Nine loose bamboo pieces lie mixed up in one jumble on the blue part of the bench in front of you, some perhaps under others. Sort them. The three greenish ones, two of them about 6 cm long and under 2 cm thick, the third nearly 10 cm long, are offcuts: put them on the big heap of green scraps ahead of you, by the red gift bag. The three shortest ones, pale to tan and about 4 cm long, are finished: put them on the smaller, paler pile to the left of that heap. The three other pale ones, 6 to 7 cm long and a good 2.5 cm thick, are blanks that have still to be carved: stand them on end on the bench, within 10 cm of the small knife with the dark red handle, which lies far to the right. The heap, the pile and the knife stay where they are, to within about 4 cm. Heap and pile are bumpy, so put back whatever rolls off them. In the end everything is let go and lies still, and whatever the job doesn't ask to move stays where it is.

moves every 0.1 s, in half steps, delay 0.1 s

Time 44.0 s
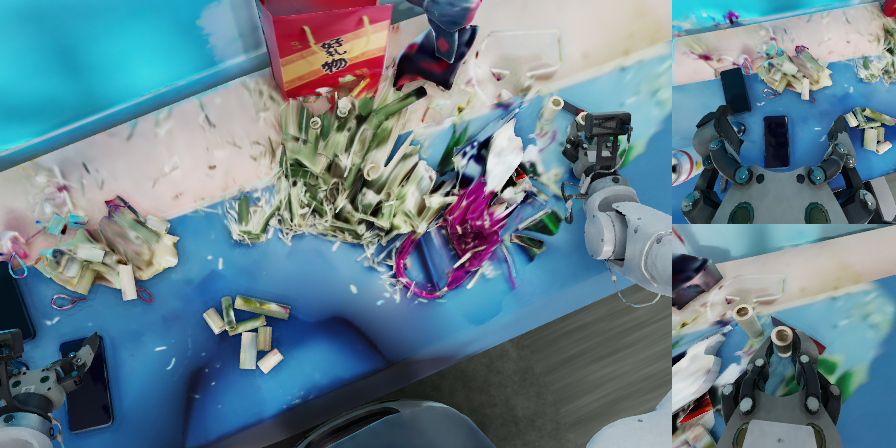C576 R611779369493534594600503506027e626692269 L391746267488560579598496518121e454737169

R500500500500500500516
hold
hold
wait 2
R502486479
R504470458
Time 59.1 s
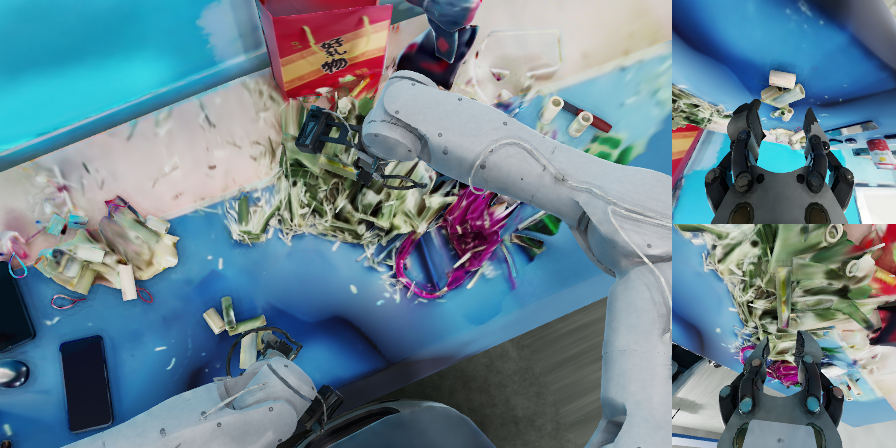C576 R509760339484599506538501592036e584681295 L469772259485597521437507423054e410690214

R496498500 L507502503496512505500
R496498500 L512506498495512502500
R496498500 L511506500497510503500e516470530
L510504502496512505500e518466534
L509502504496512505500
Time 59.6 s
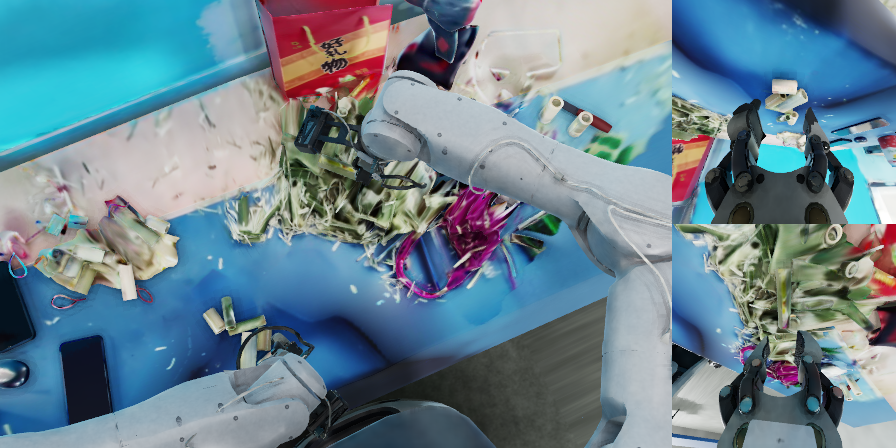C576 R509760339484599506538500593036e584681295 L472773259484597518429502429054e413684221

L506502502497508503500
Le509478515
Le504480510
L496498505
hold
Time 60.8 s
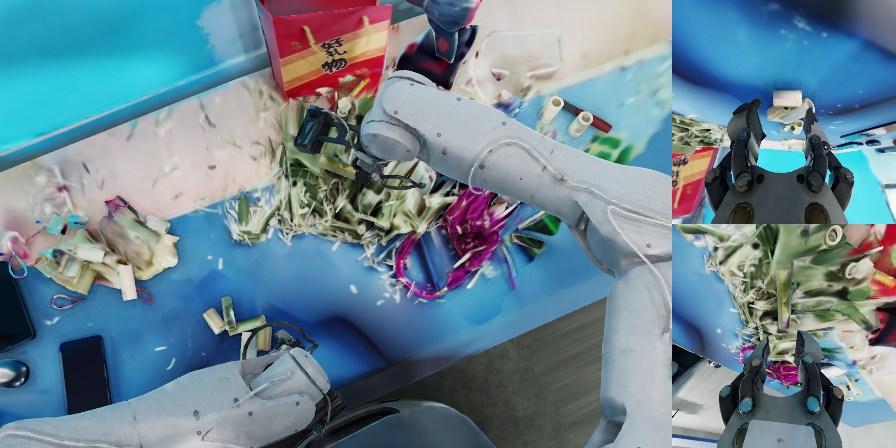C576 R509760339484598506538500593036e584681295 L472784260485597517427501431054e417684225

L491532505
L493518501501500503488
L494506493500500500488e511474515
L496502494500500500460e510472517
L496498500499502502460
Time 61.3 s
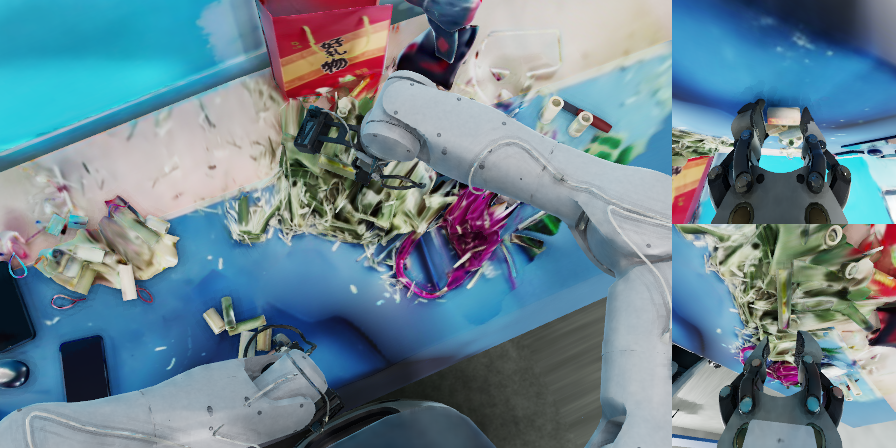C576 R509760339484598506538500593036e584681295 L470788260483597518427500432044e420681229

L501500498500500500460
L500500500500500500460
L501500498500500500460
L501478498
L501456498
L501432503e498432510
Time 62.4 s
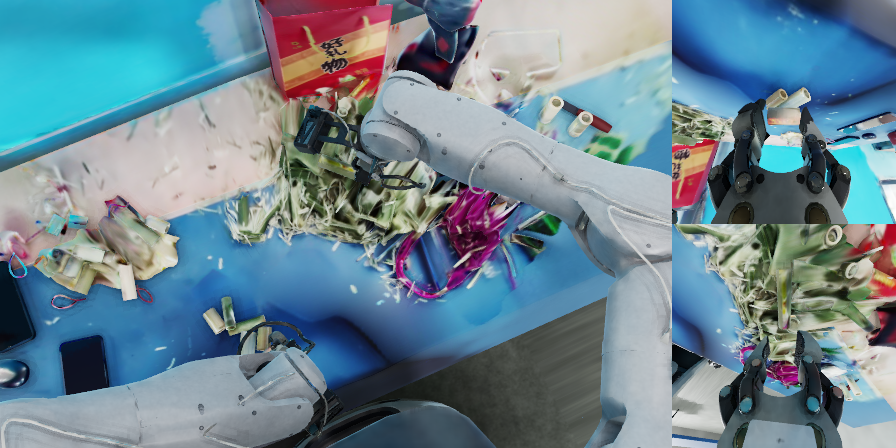C576 R509760339484598506538500593036e584680295 L471774260483597518427500432043e418666230

hold
R491502485503490499500 L474494511502498494490
R482506471506480496500 L448488521505496489490
R476506460509474495500 L429484531506492490490e455456457
R483504473505484498500 L456490516502494494490e487456484
R485504474503484497500 L453492519504496495490
R483504469506480496500 L444494526506496492490
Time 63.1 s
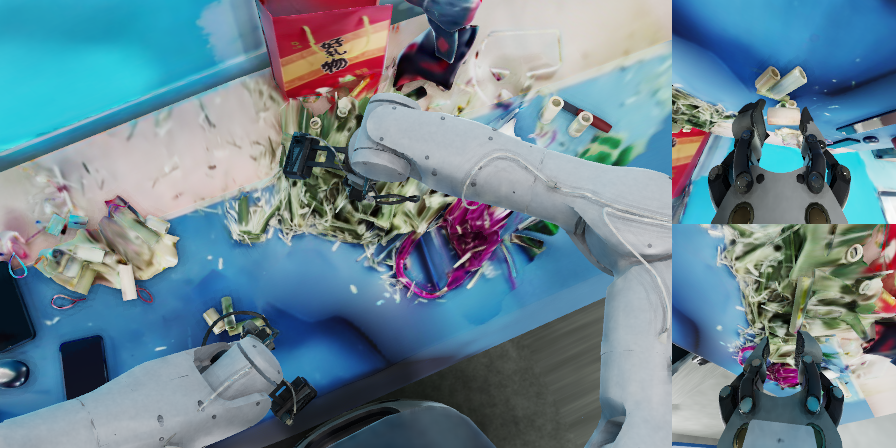C576 R505761333486599509523495597036e583680295 L460772265492597521429509430043e411660223

R475506457506476496500 L426492532506492492490e470470462
R475506457506474496500 L428492533506492492490e479472467
R476506460507474494500 L425494534505492493490
R474504459507476494500 L426498532503490493490
R485502474503486497500 L453498519502494496490
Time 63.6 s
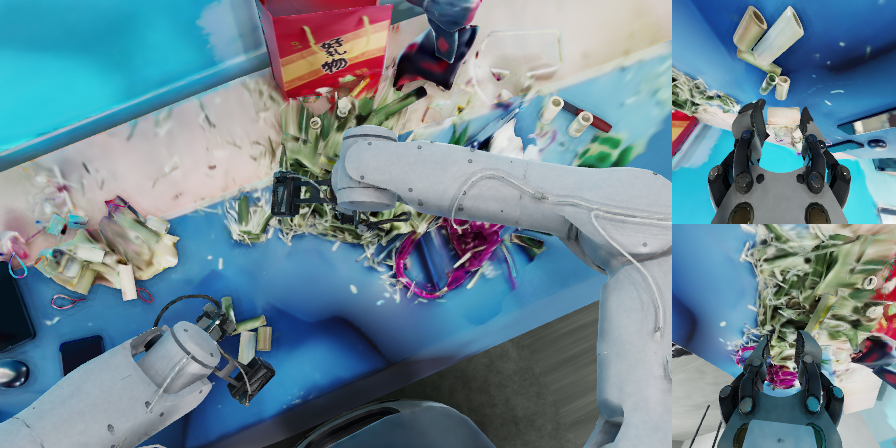C576 R499762323487598512502488599036e580680295 L443771273499597524435517426043e406655215

R487504475503484497506 L453498519503494499490
R483506469507478494506 L446500525503492497490
R475506457507474494500 L426500532503490499490
R486502472503484497500 L455500520501494498490
R487504475504486495500 L455498520501492503490
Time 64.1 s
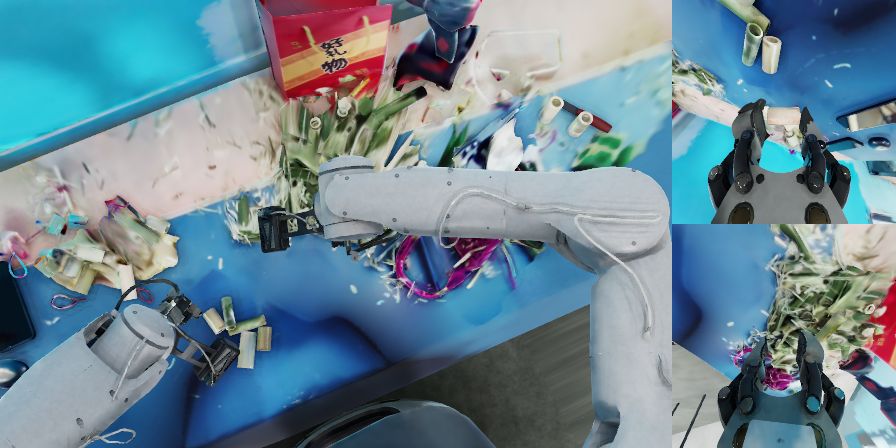C576 R494764315488598514486484598042e576680295 L430770278499597525440520423043e404655212

R483504469507480494500 L444500526499490502490
R475506457505474493500 L429500531498488504490
R487504475504486495500 L456502518501494503490
R487504475504486495500 L458502517500494504490
R483504469505480493500 L445504523498490506490
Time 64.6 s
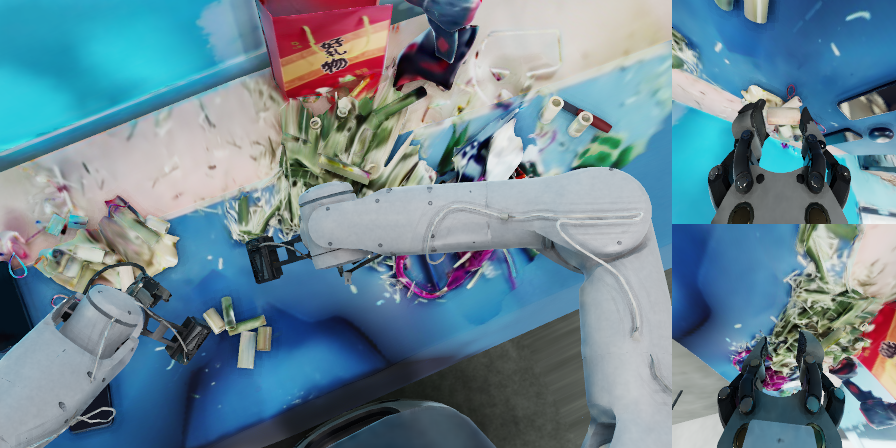C576 R491765309490598517471481594042e571679295 L418770284496597525445518419043e404655213

R476504458505474493500 L429500531498488510490
R485502474504484495500 L459502515498494506490
R487504475504486495500 L459502515497492507490
R482504471505480493500 L445502523495488511490
R476504460506474492500e460486496 L431500530497486512490
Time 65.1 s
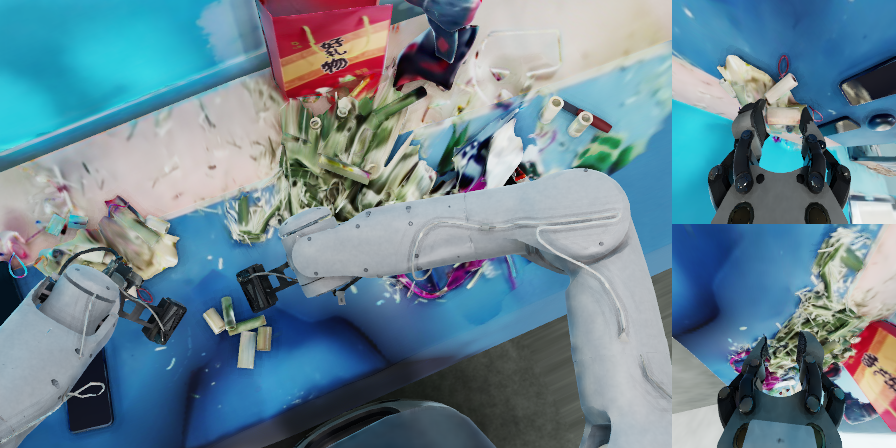C576 R486766301492598519454480587042e565679295 L404770290486597522451512413043e406657217

R485502474504484495500e473484497 L460500518500494506490
R485500474504484495505 L459500515498492510490
R483500469505480493505 L445500523496488514490
R476500460505476493500 L433500531498486516490
R474500454506472492500 L432506528495486517490
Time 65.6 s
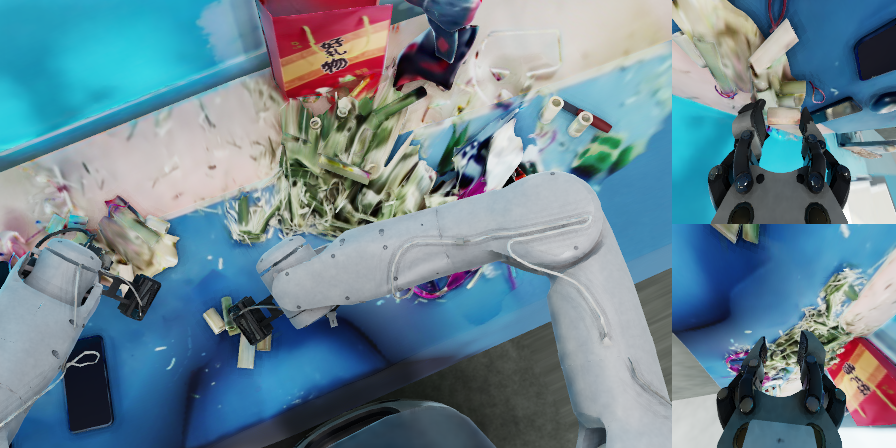C576 R481766293494597521439479576046e557677293 L390770296474595518459506409043e411661222

R471500451509470489500 L434510529495486517490
R477498462506478492500 L455508520497492512490
R474498459506476492500e450480484 L472522510499496508490
R470500453507470488500e440476477 L480538507500496506490
R462500441507462488500 L490530502
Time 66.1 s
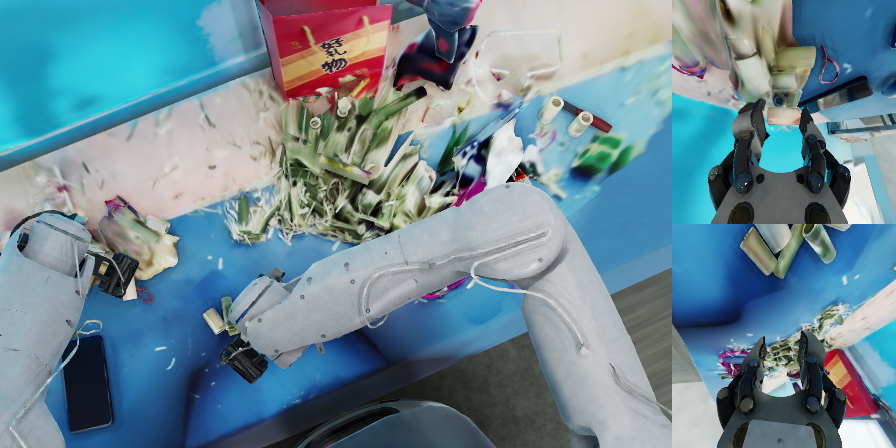C576 R475767281497597526421482558046e545675289 L379774301463592514466500406043e417669229

R462500441507464488500 L498512499
R463504443508464486500 Le510494508
R462510441508464486500 Le510494508
R467516445505468487500
R473518452505474489500e450502459
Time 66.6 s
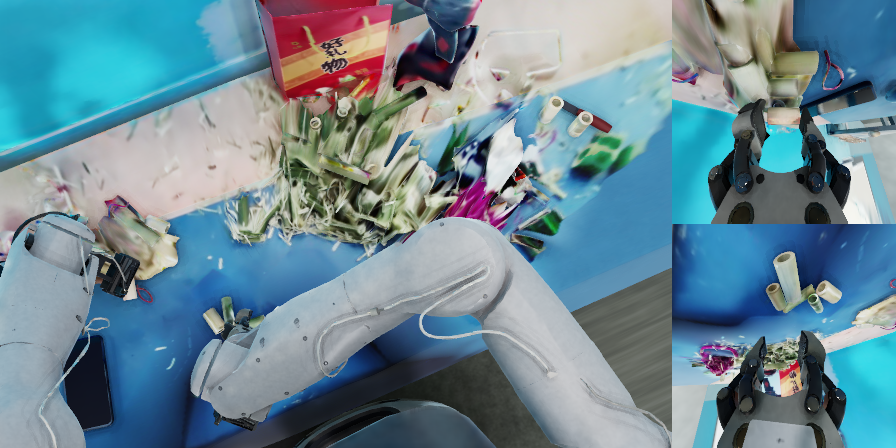C576 R467768269499595530406489532046e531674282 L379775301463592513466500406043e419671230

R477516462504478491500e459502463
R486508477502486494500
R488506482502490496500
R490508483502490494500
R489508480502490496500
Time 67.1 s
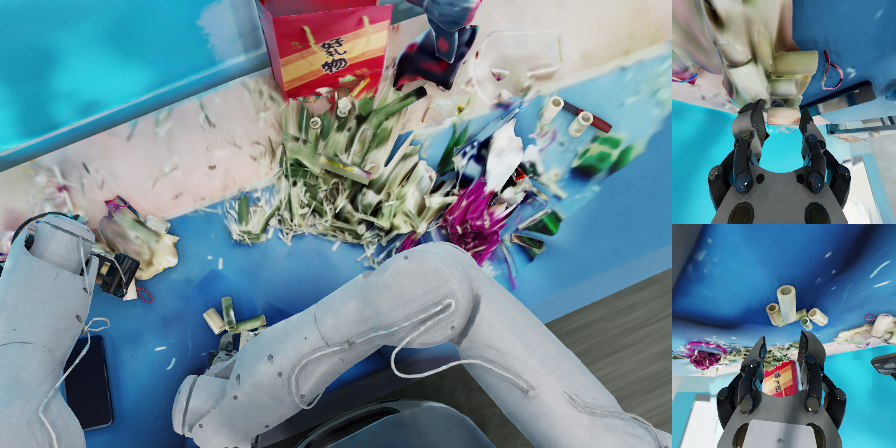C576 R462771261501595533401496516046e523675274 L379775301463592513466500406043e419671231

R492508484502492496500
R493508486502492496500 Le510494508
R492506488502492496500 Le510494508
R494506489501494498500
R494506489501494498500
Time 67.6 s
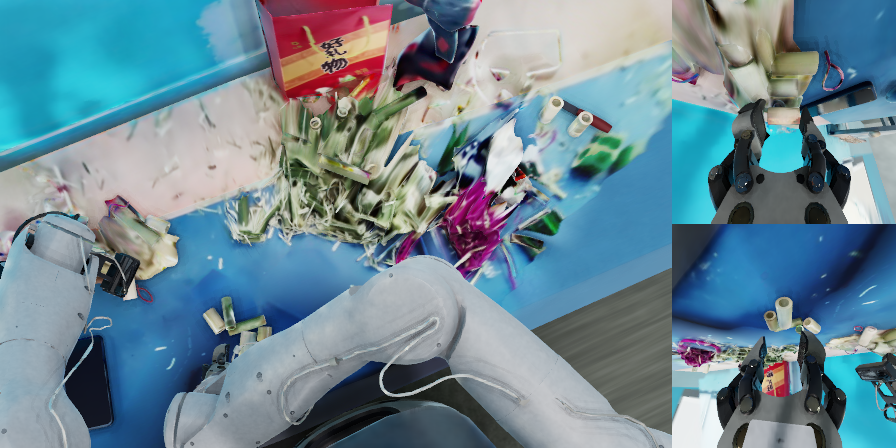C576 R460772258501594534401498510046e520677271 L379775301463592513466500406043e420670231

R496504490499494497500
R497502492
hold
hold
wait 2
R500526504 L499500497500500500514
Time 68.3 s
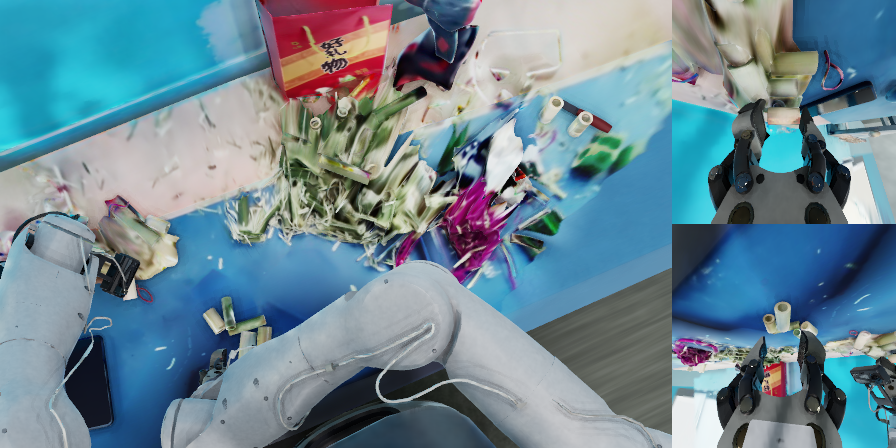C576 R460773256502594534400499508046e519678269 L379775301463592513466500406043e420670231

R502550510500502500500 L499500497500500500513
R507560509 L503486499500500500511
R503558508 L507470499
R502544505e507548494 L505444498
R506530502e510540498 L507430499
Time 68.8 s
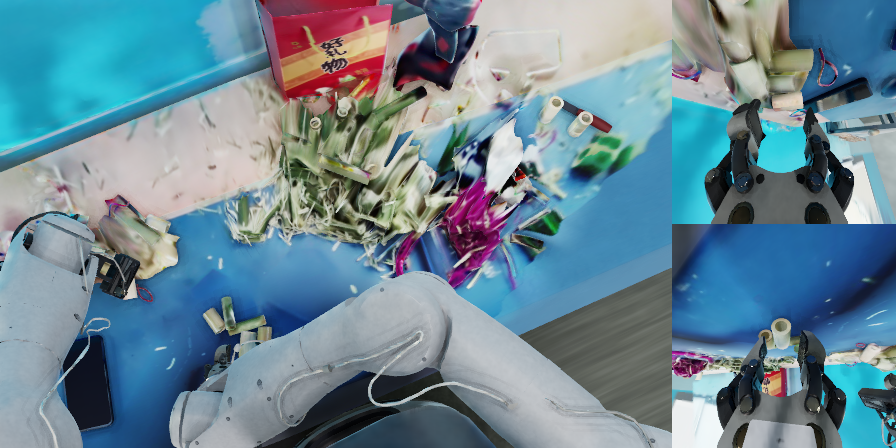C576 R459785259501594534400499507046e519685268 L380770300463592513466499406055e419665230

R504524500 L506428500
R503512503500502500460 L506460502
R503504503500502500460 L501486503e506486502
R502500501500500500467 Le507496505
R502500501500500500474
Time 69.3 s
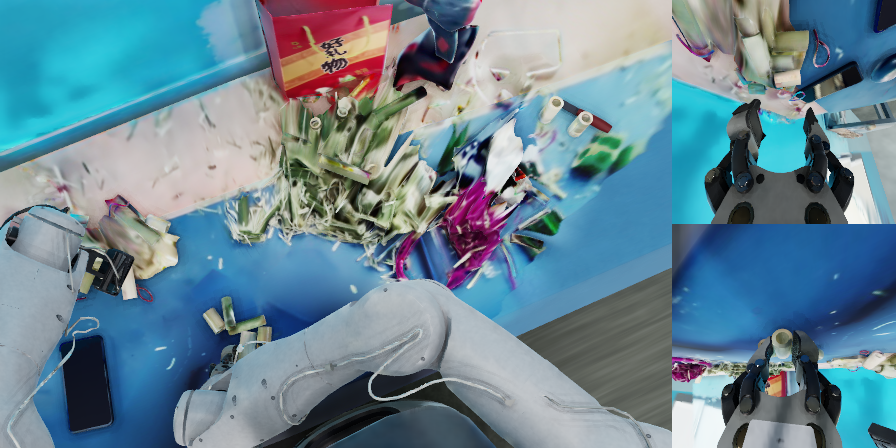C576 R460787259502594534400499508027e520689268 L381761300463592513466500406055e418657229

R501500503500500500474
R501502503500502500474
R503480503
R501460503
R498464506
R500472506
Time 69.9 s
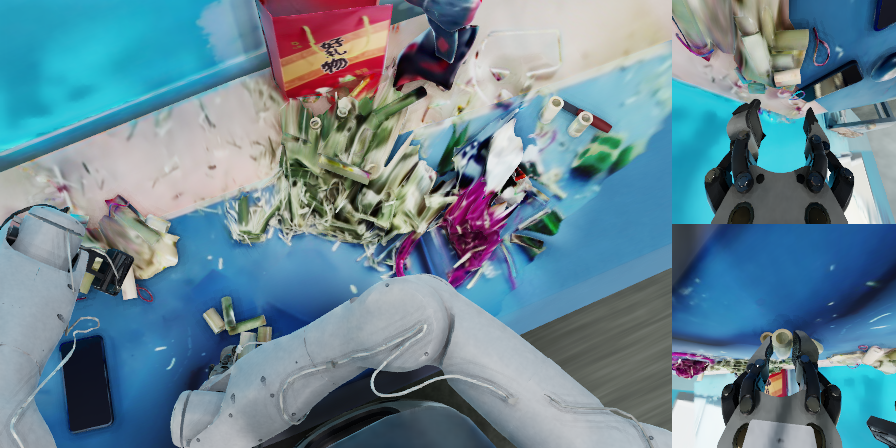C576 R460782259502594533400499509027e520686269 L381761300463592513466500406055e419656229

R503472503
R500472504 Le513494510
R498478504 Le515492511
R500482504 L496498498
R500484504
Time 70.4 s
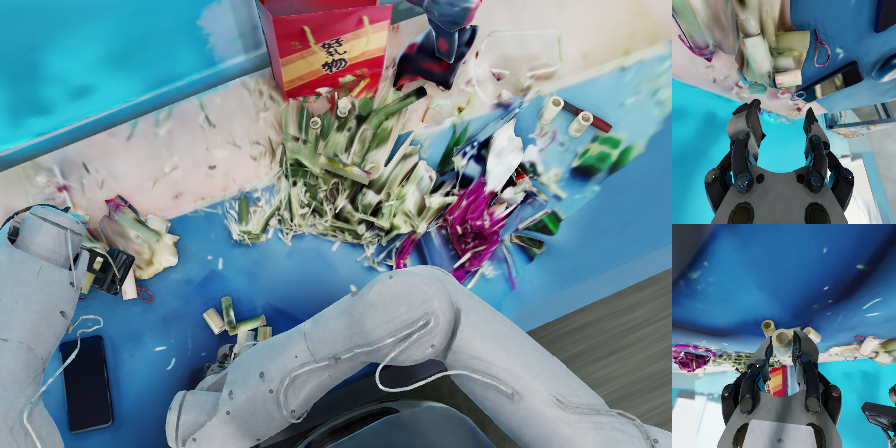C576 R460777258502594533400499509027e521683271 L381761300463592513466500406055e420656230

R500484504
R500484504
R501484503
R502490505e496480500
R500496504e496484498 Le510496506
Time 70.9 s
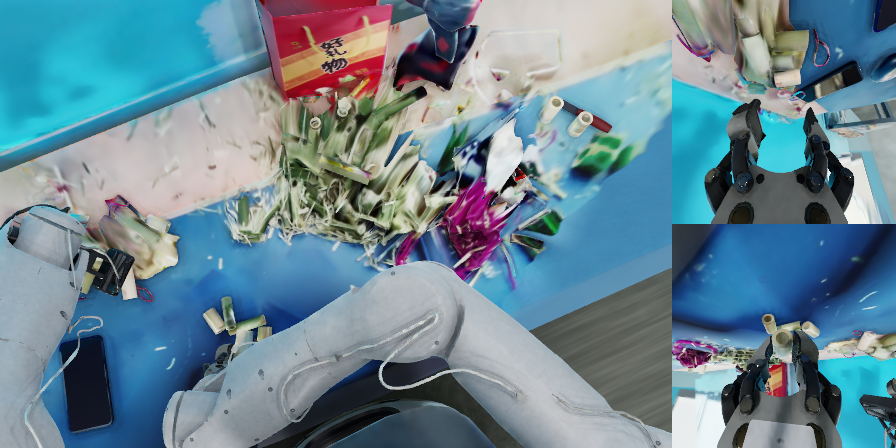C576 R460774259502594533400499509027e521680271 L381761300463592513466500406055e420655230

R500496504 Le510496506
hold
hold
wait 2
R518482518509508504490
R535464536518518510490
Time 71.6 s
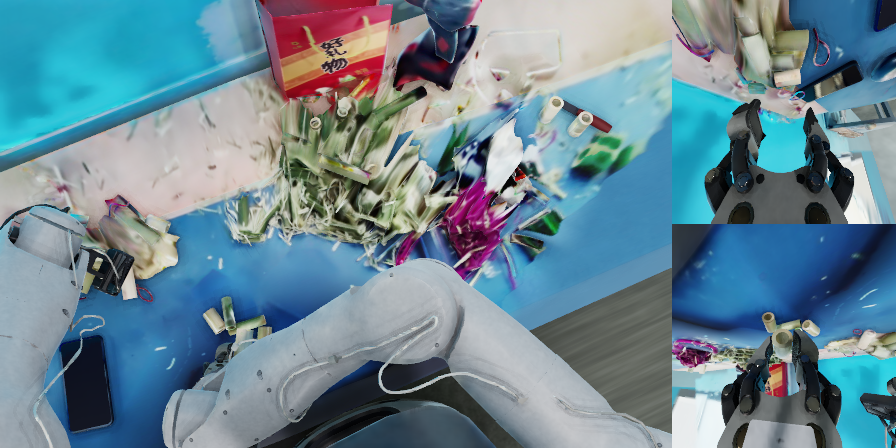C576 R461772260502593536401497511027e522677272 L381761300463592513466500406055e421655231

R533468535516516509490
R535466536515516511490
R540460540516518513490
R533468535512514512490e515450515
R536474539514516512490e513448510
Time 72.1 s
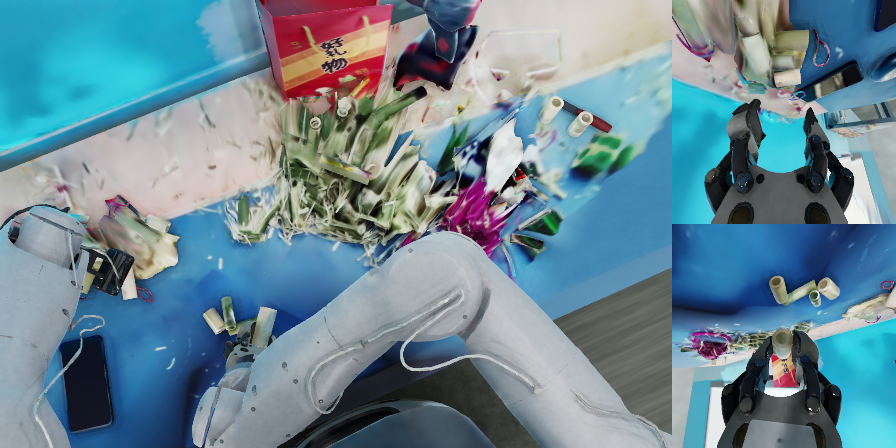C576 R469765268499588547404485525027e526671277 L381761300463592513466500406055e421655231

R545472549519520517490 Le510496506
R536482534513514510490 Le512496507
R538492538512516512490e511468505
R546496545516522520490e511464505
R537496537513512510490
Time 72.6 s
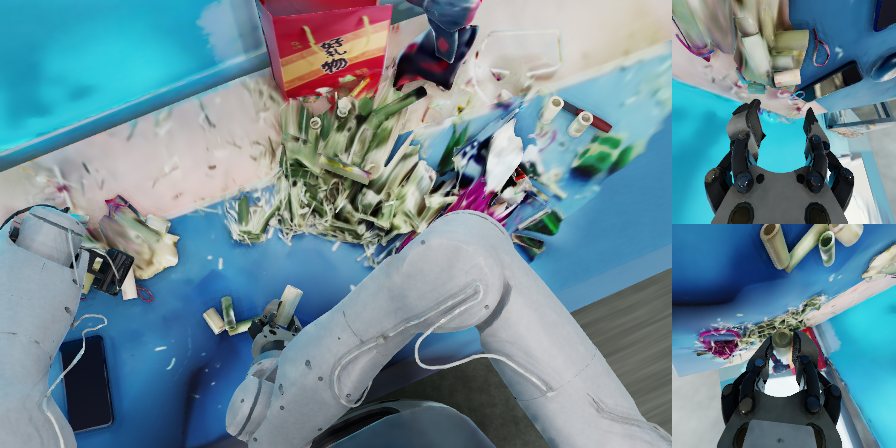C576 R478761277496581559413468538027e530663280 L381761300463592513466500406055e423654232

R537498535511512511490
R546498545513520521490
R539500536510514513490e505474498
R540500534510514513490e500470494
R544496544515518521490
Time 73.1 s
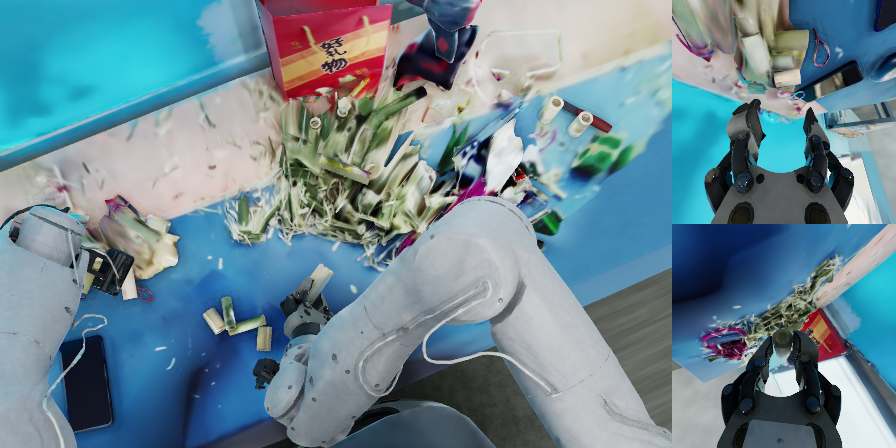C576 R488760287494573568426451546027e533658282 L381761300463592513466500406055e423654232

R538500533510514513490
R543500533507514514490
R548500542510518524490e510482502 Le510498506
R544502534507514514490e500478496 Le510498506
R540496534507512514490
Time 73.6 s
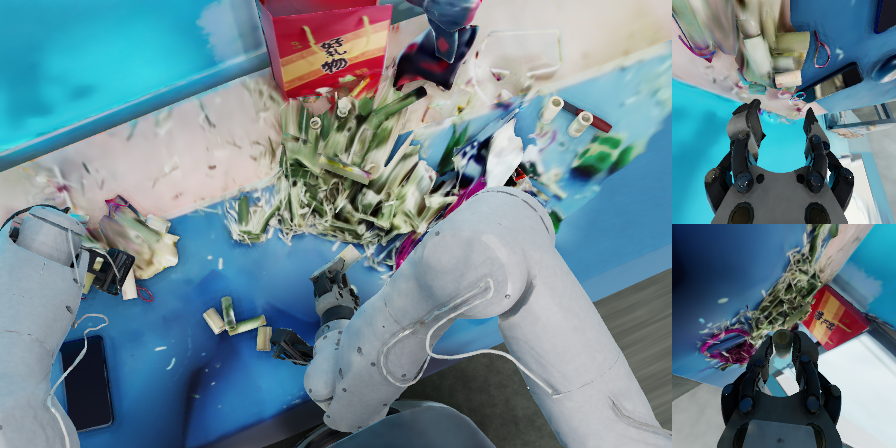C576 R499760296493566575442436551027e536655283 L381761300463592514466500406055e424654233

R547498539508516523490
R544502534506514516490
R545502532505514515490
R551502539506518522490e528502516
R545502532505514515490e522502514
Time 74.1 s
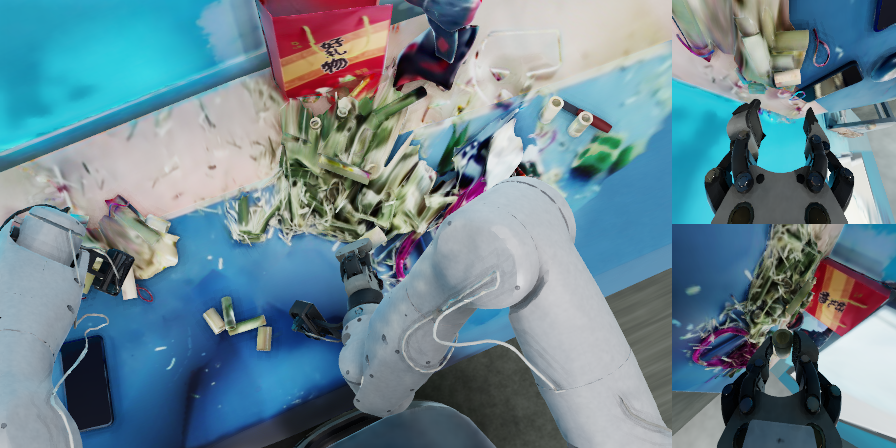C576 R510760305492559580464423553027e542655286 L381761300463592513466500406055e424654233

R543502531504512517490
R552502537506516526490
R550504530504516517490
R561510525499520519490
R553502533502518527490
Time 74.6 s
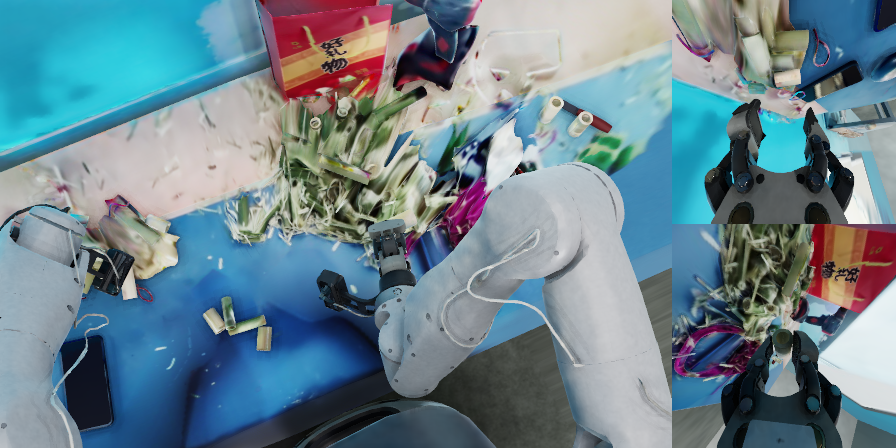C576 R518759313489553584483416551027e558662293 L381761300463592513466500406055e424654233

R560510527499520517490
R556508526500518520490 L522504490503486493500
R558502533504518528490 L544506482505474487500
R560506527501518518490 L538506486505480489500
R559506525499518517490 L538506486506480490500
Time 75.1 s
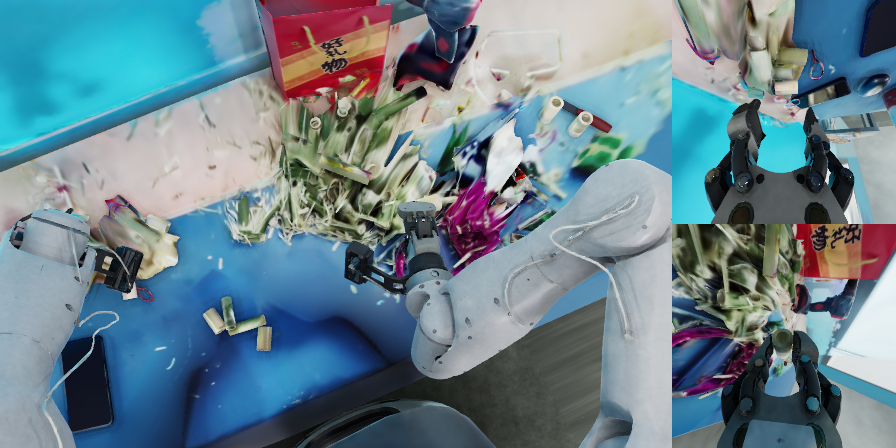C576 R532759321492550586507414550027e585672294 L387762298467594512478504403055e423652232

R557502530502518527490e618546467 L546506478507472488500e497482492
R555504525500516520490e602544464 L542506483505480489500e502484496
R564506524500518520490 L538504486504480491500
R563502531502518527490 L546506478505472487500
R556504526501516518490 L539506484505480489500
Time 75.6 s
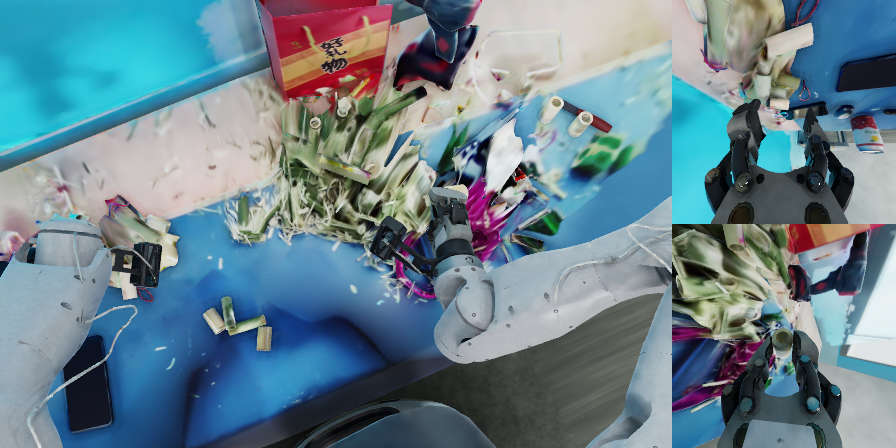C576 R543759328492546588531417547027e607680287 L397764293474596510502511401055e422649230

R561504525501518518490e573530446 L538504486504480491495
R561500530502518527490e581534432 L549506481507472488495
R564506523500518520490 L541506485506480490500
R567506521501518518490 L538506481504478491500
R565502525503518525490 L547506481507470488500
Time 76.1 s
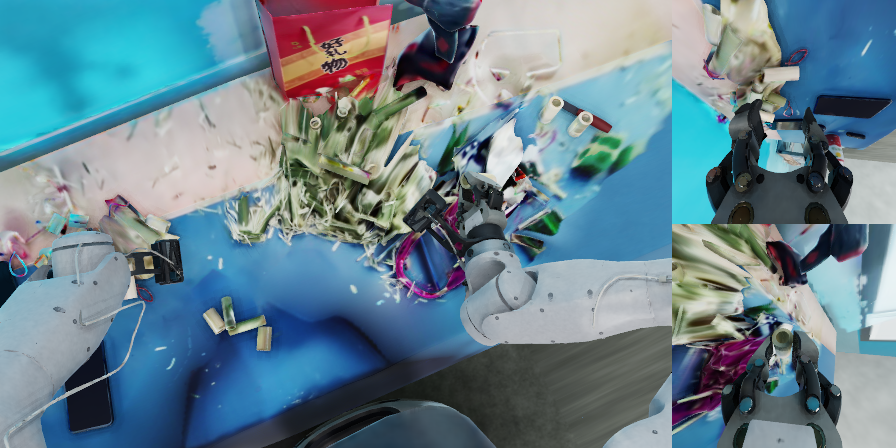C576 R555759334494544590552425540027e623686274 L407765289480597510524515404051e420647228

R563504520501516518490 L541504485504480491500
R565508516499516517490 L540502482504480491500
R566504523503516525490 L549504481509472489500e480498481
R561504519502514516490 L540504482506480492500e481502483
R566510513500516515490 L543504481506480490495
